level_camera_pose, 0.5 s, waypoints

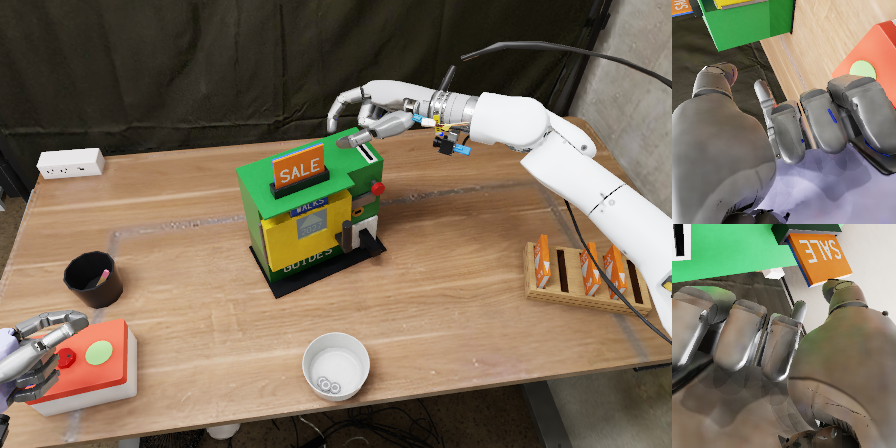R 3 539 627, -74 62 -28, 35 0 -94, 23, tips -62 -144 229, -59 -177 231, -30 -142 132, -9 -145 129, 10 -152 121. L -360 637 345, 85 17 50, -48 65 59, 24, tips -55 155 215, -53 188 216, -24 157 120, -4 160 116, 15 165 107. Camera 876, 0 77 64, 100 0 0
R501635407426562472535500406023t500500500i500500500m500500500r500500500l500500500 L410659336585517550452565559024t500500500i500500500m500500500r500500500l500500500

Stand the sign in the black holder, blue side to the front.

R498641409434570473539502408022 L421654340586511551454561564027
